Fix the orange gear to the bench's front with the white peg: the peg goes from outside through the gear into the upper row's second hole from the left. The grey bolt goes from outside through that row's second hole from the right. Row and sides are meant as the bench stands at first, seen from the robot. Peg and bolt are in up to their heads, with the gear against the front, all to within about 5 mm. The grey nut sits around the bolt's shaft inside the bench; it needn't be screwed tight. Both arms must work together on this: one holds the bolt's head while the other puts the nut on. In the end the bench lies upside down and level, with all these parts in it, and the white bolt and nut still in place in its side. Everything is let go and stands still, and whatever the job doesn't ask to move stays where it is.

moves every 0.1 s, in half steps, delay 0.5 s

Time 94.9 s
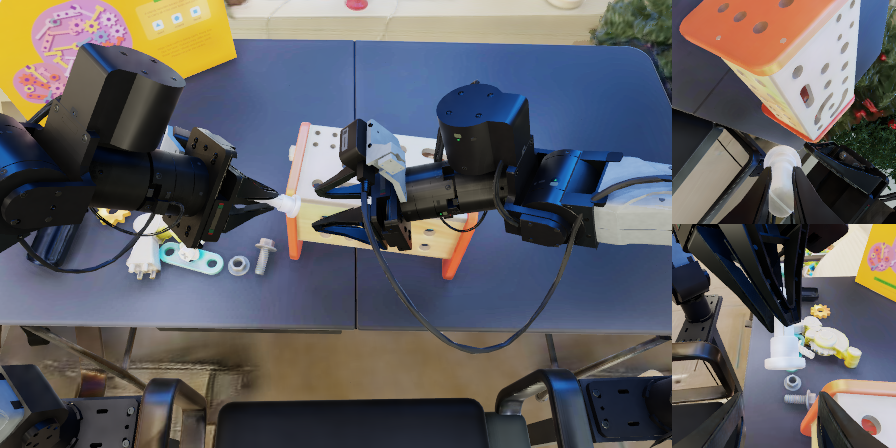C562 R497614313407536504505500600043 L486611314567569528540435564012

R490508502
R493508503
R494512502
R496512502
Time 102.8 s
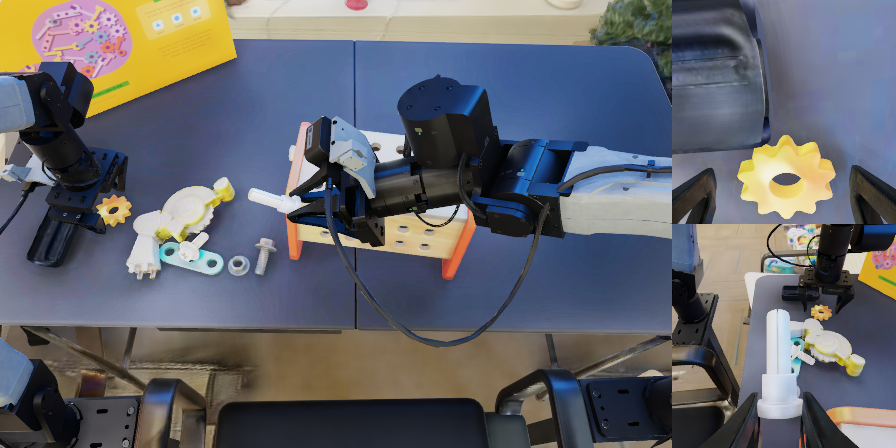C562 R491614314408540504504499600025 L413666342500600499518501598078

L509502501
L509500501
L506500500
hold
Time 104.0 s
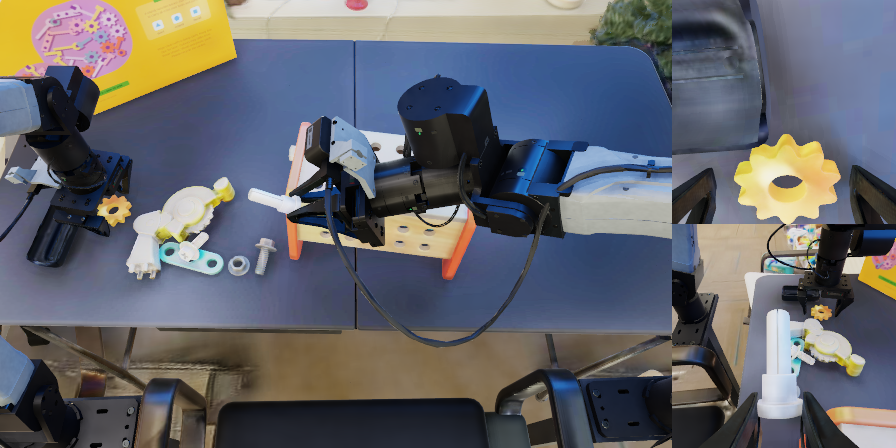C562 R491615314408540504504499600025 L414667342500600499519501598077

L499500498500500500493
L500498500500500500493
L499500498500500500493
L499500498500500500493
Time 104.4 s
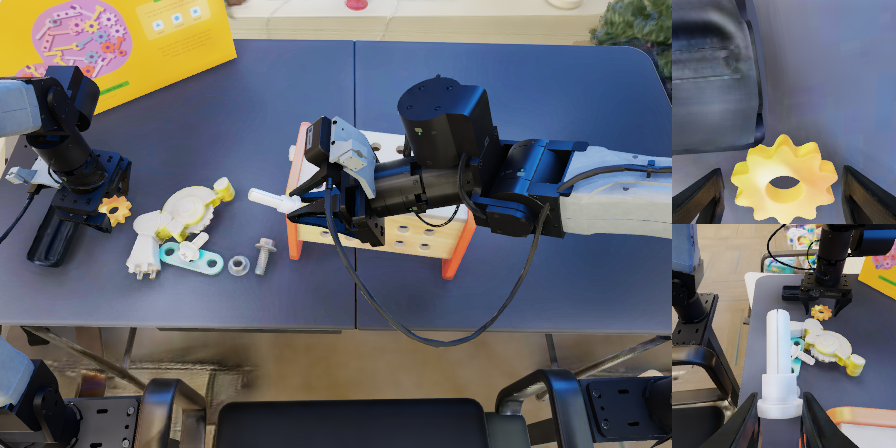C562 R491615314408540504504499600025 L414667342500600500518500598067

L499498498500500500493
L499498498500500500493
L500500500500500500493
L500500500500500500495
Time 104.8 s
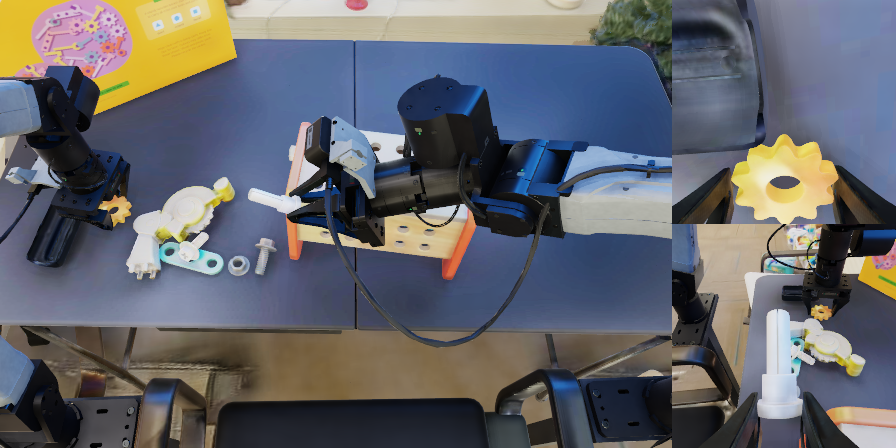C562 R491615314408540504504499600025 L414667342500600500518500598057

L500498500500500500495
L500498500500500500506
hold
hold
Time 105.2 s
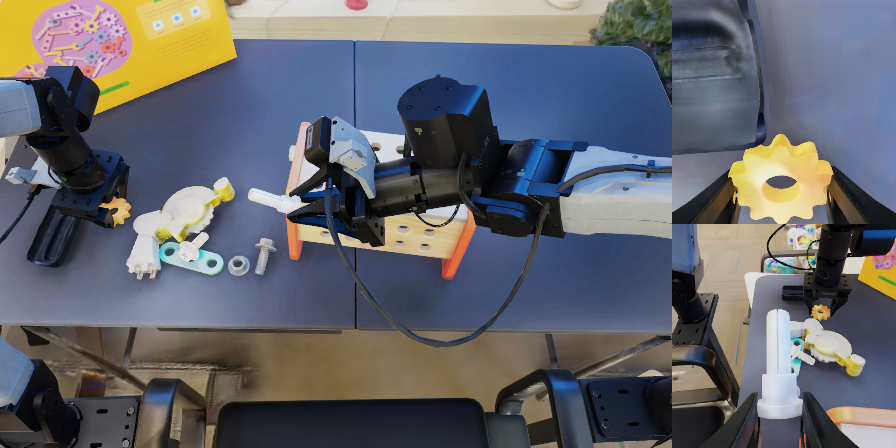C562 R491615314408540504504499600025 L414667342500600500518500598051

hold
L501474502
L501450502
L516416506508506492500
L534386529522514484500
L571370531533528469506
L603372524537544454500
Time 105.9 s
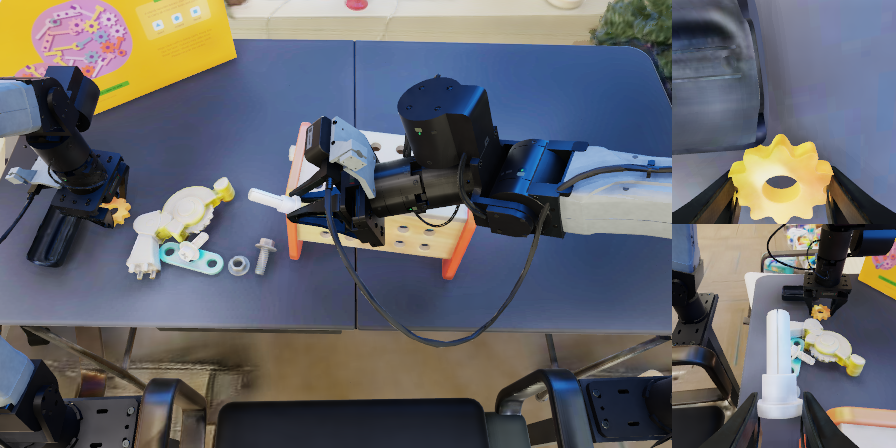C562 R491615314408540504504499600025 L414667342500600499518501598050

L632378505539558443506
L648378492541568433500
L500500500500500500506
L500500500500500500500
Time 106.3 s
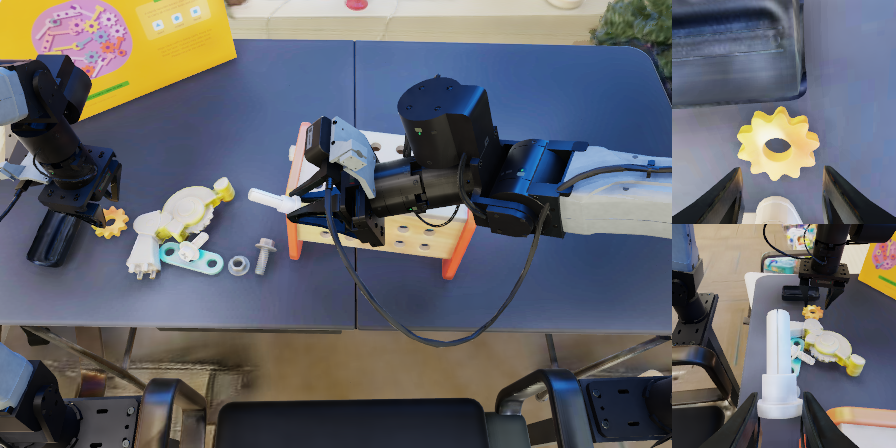C562 R491615314408540504504499600025 L416657339503600496521503598046

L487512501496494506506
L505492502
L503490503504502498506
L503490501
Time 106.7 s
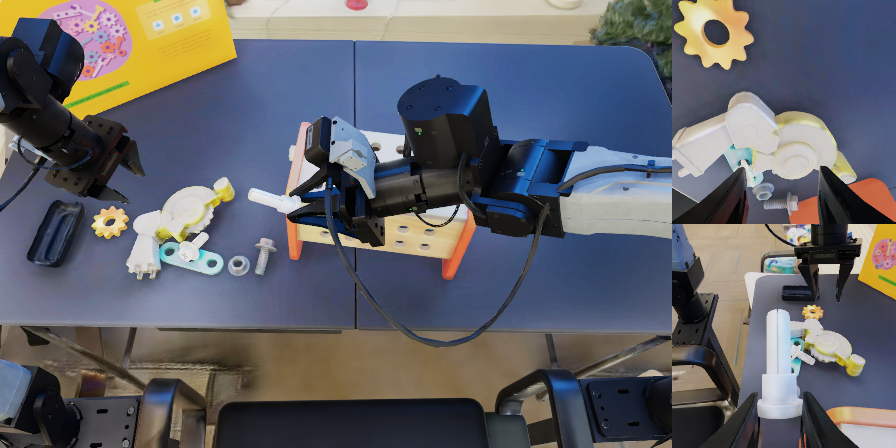C562 R491615314408540504504499600025 L432642338526596509541481589041

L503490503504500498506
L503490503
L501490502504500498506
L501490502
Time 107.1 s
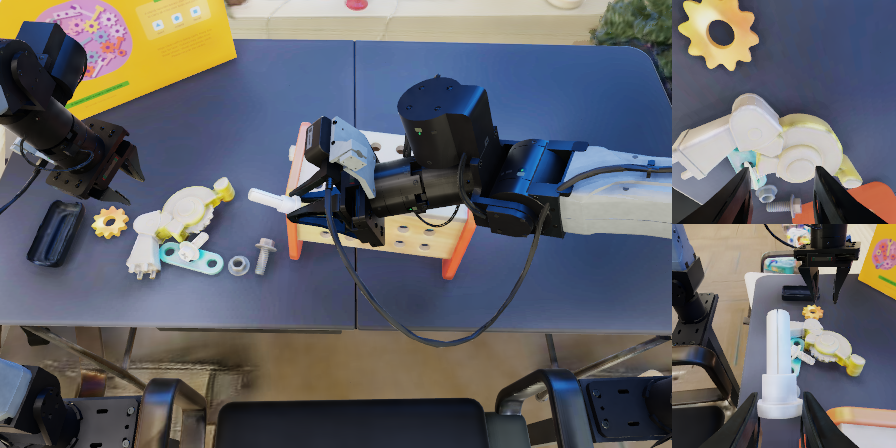C562 R491615314408540504504499600025 L431644338524597507540484590037

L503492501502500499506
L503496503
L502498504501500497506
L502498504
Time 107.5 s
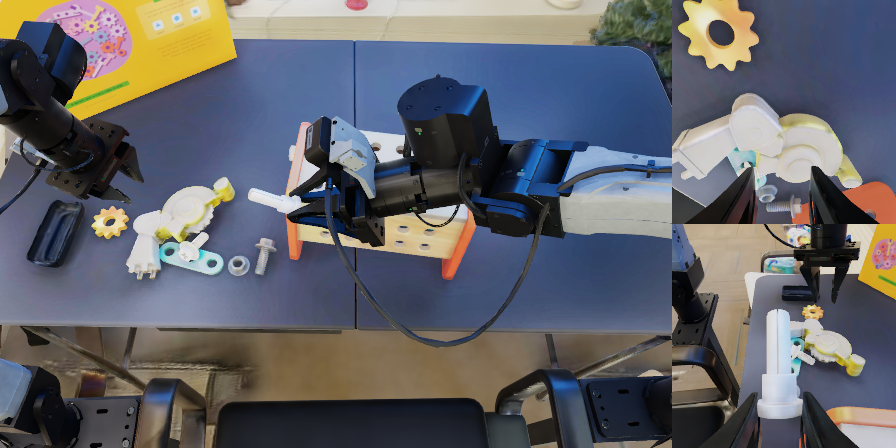C562 R491615314408540504504499600025 L431644338524597507540484590032

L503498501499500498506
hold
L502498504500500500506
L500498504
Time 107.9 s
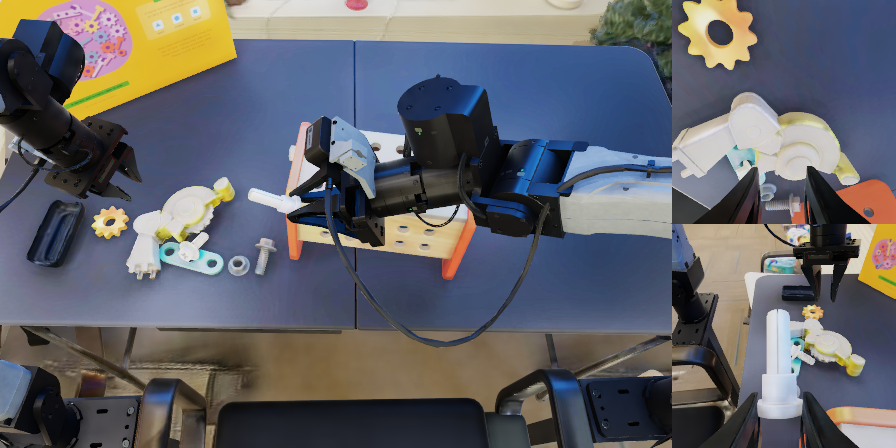C562 R491615314408540504504499600025 L431643338524597508540483590027

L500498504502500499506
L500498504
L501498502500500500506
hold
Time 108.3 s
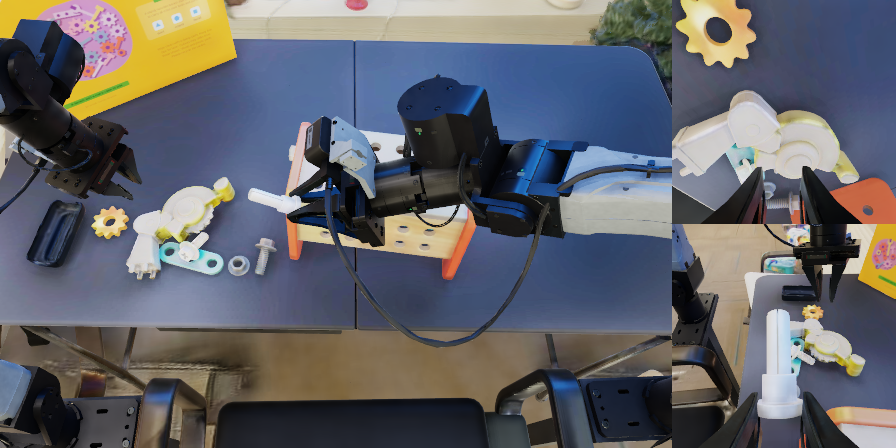C562 R491615314408540504504499600025 L431643338524597508540483590021

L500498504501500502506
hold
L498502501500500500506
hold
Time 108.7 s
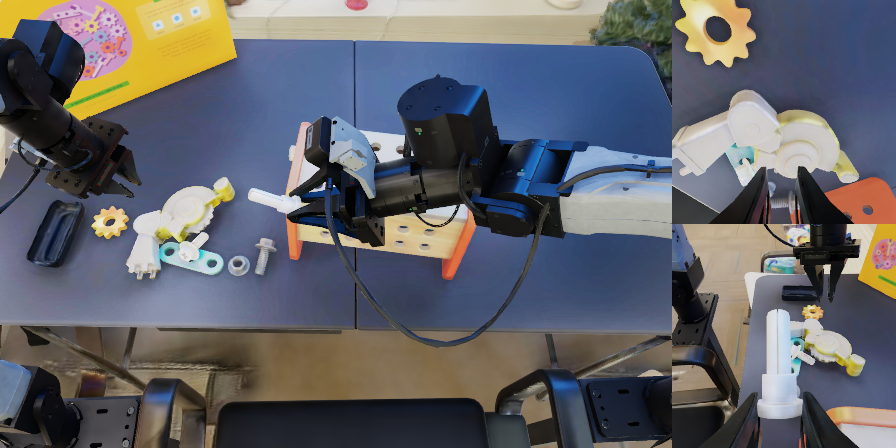C562 R491615314408540504504499600025 L431643338525597508540483590016

L499504498498500501506
hold
L500502500500500500506
L498502501
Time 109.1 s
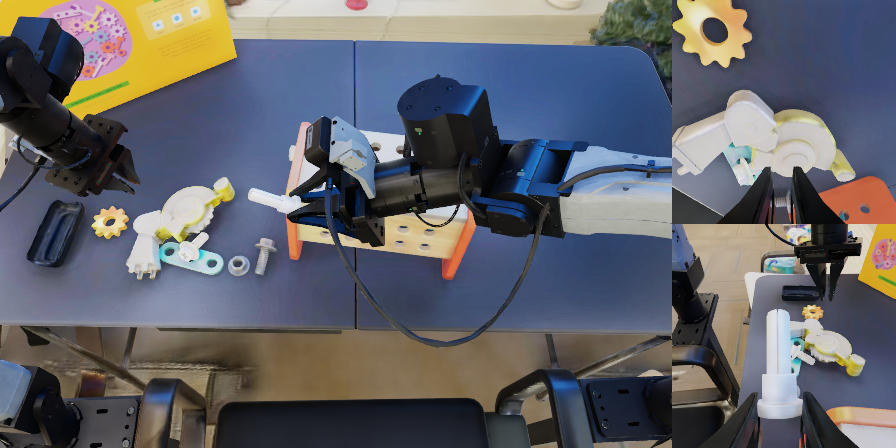C562 R491615314408540504504499600025 L431642338525597508540482590012

L499502498498500501506
L499504498
L500502500500500500506
hold
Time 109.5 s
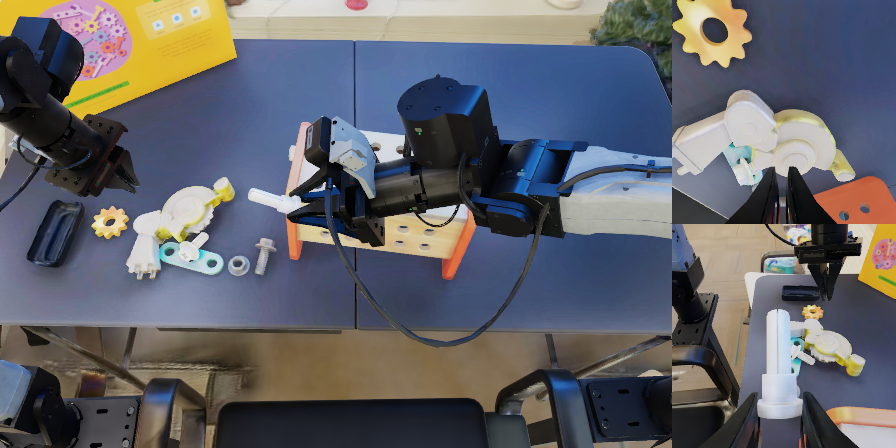C562 R491615314408540504504499600025 L431642338525597508540482590007

L499502498498500501506
hold
hold
hold
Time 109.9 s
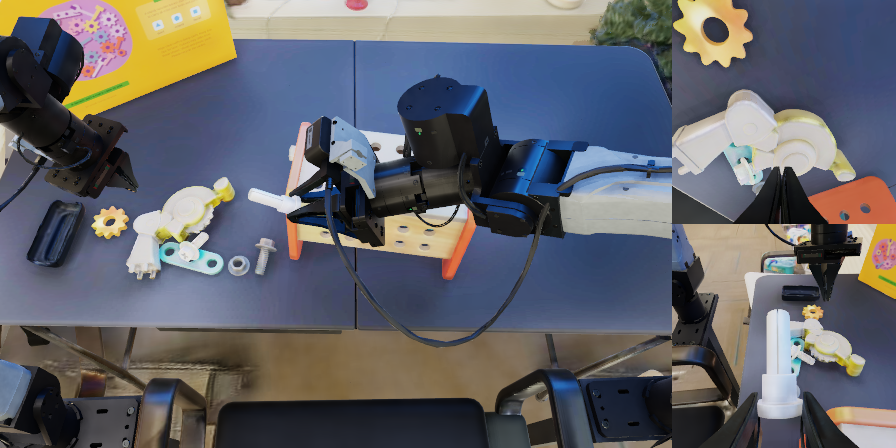C562 R491615314408540504504499600025 L431642338525597508540482590002

L485506500495482504540
L471510499491466510540
L453514496485440515540
L435518495481422521539
L423524493480410526526
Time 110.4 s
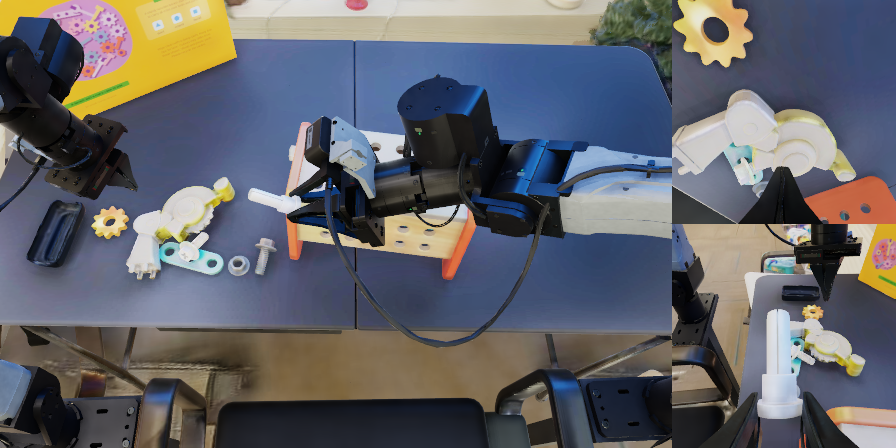C562 R491615314408540504504499600025 L431642338525597508540482590000

L423528491481408527508
L433538491485420526500
L443548489488432522500
L459550485489454515500
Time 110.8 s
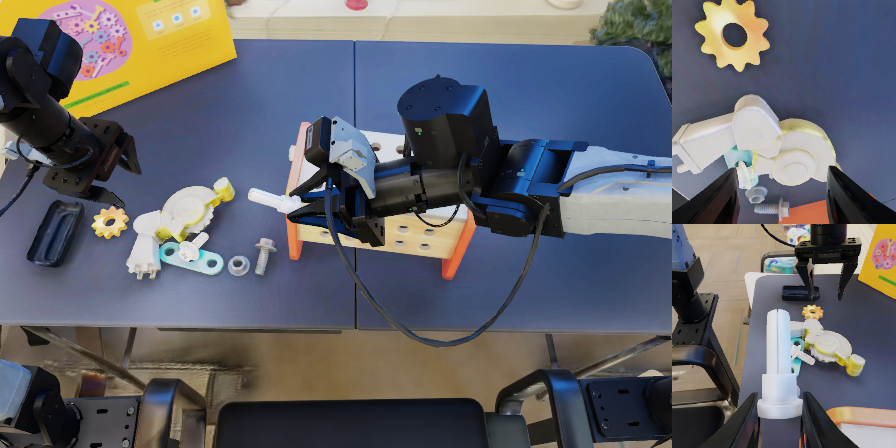C562 R491615314408540504504499600025 L428643338520598507526488596061

L472548484491470510500
L481534486494482507500
L486522486496490506500
L488516488497492503500
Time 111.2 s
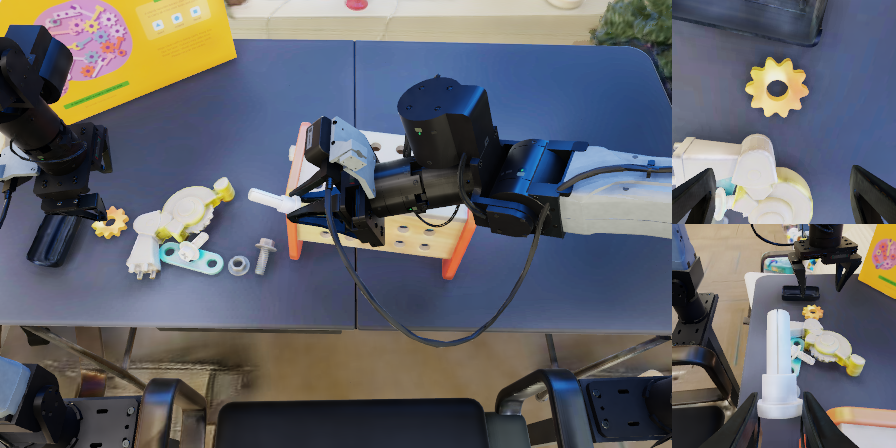C562 R491615314408540504504499600025 L419647338507600504486497599078

L488514488497494503500
L490512487497496503500
L489510489497496503500
L491506493
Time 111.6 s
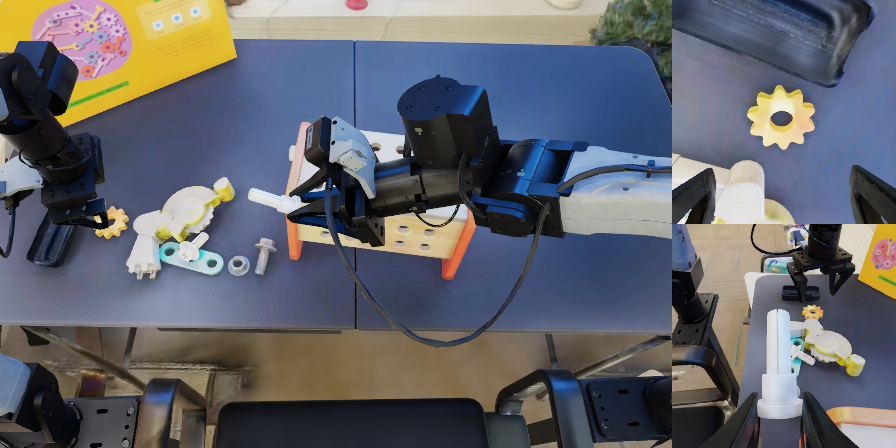C562 R491615314408540504504499600025 L416652337502600502473499596078

L494502496
L497502497
hold
hold
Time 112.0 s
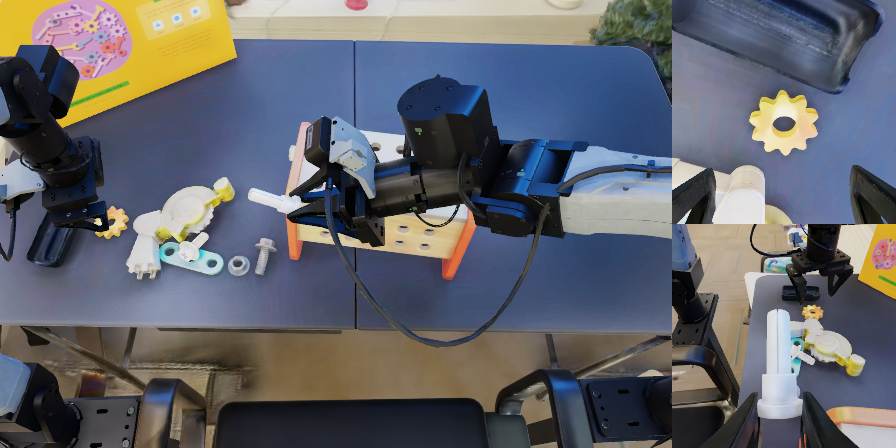C562 R491615314408540504504499600025 L416654337502600501471499596078

hold
hold
L503510503
L505524507
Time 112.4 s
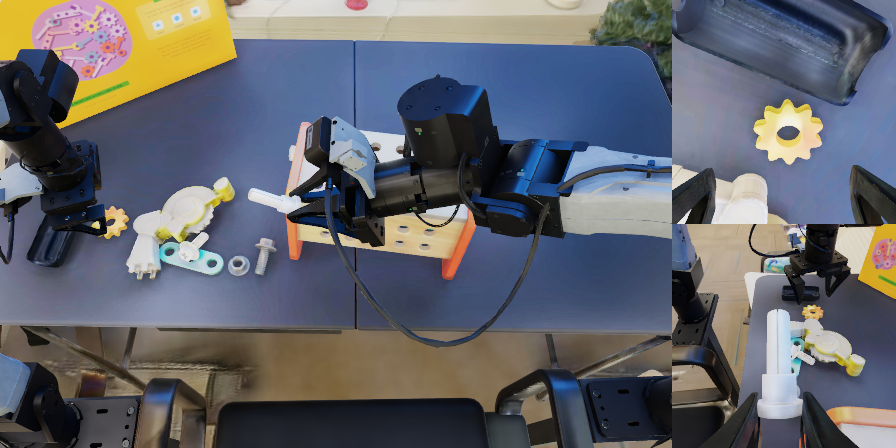C562 R491615314408540504504499600025 L415654336500600500470500595078

L504534505
L504540500
L506536498494500500500
L505530496494500500500
L506526498
L507526497
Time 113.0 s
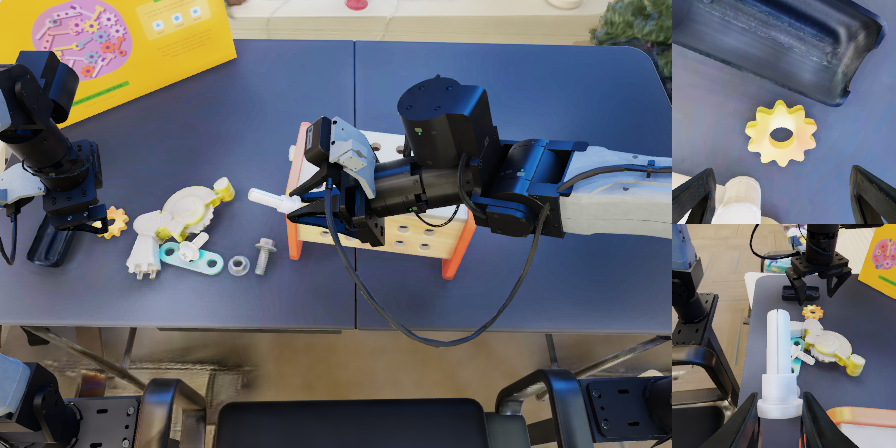C562 R491615314408540504504499600025 L415656337500600503470497595078

L507522495
L507522495
L505522496
L505520496
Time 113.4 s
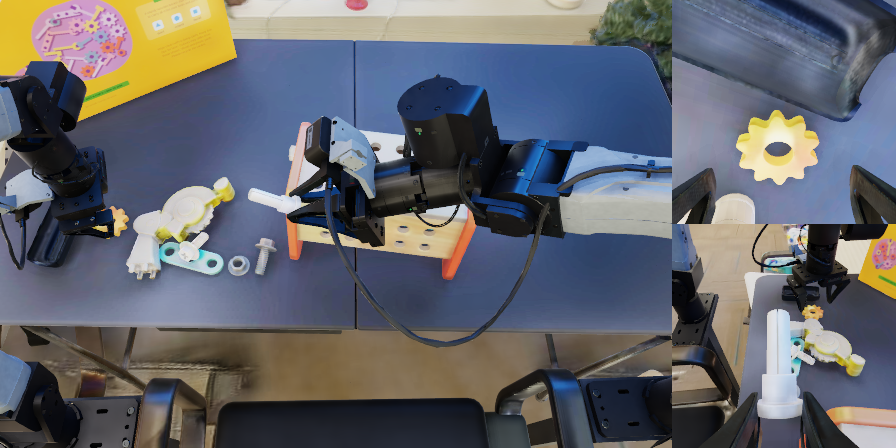C562 R491615314408540504504499600025 L414660338500600502469498595078

L507516495
L507514497
L507514497
L505512496
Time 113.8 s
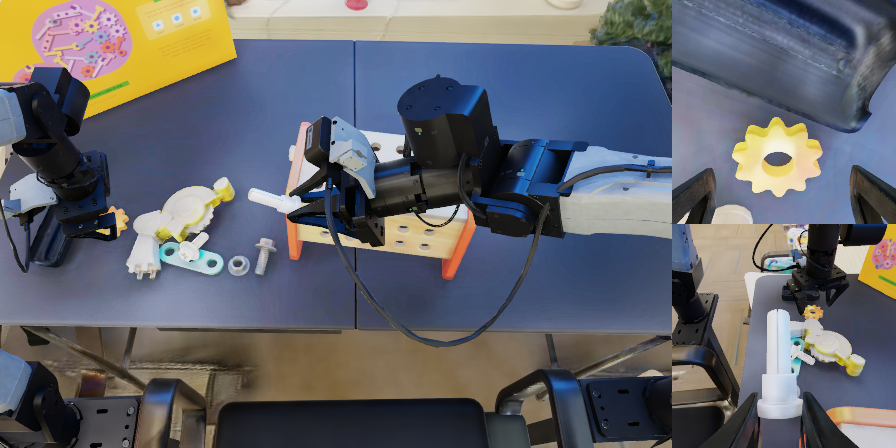C562 R491615314408540504504499600025 L414663338500600502469498595078

L505510496
L507510495
L507510495
L505508496
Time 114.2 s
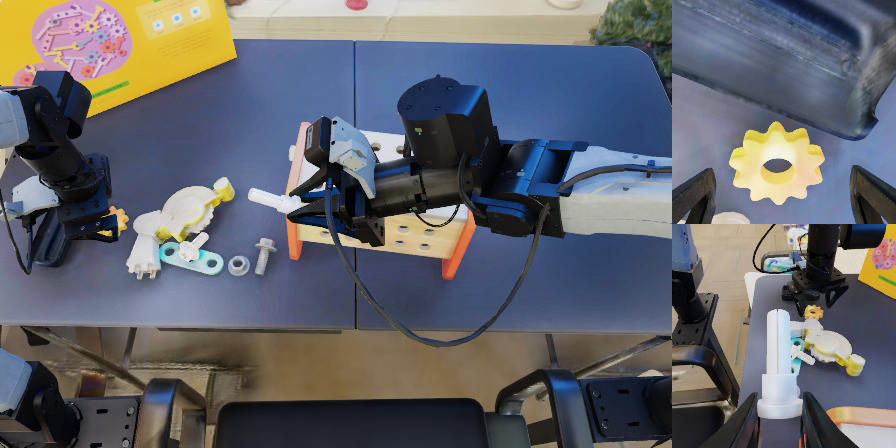C562 R491615314408540504504499600025 L414664338500600502469498595078

L504504498
hold
hold
hold
hold
